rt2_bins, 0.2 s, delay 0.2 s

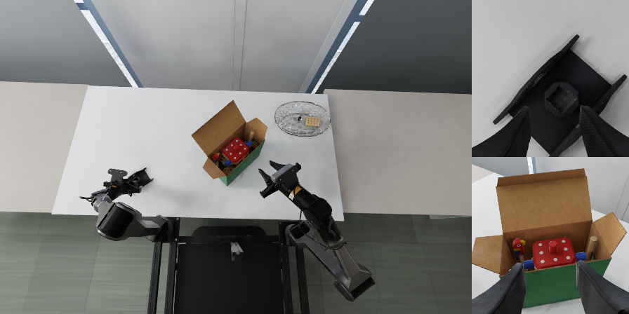R 211 -123 382, 69 57 -45, 64 -77 -1, 43. L 205 484 65, 49 -5 -87, -15 -99 -3, 42. Camera 0 0 1108, 32 -2 -95, 3 -100 3

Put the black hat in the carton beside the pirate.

0 128 128 128 128 128 127 143 131 126 121 125 128 130 146
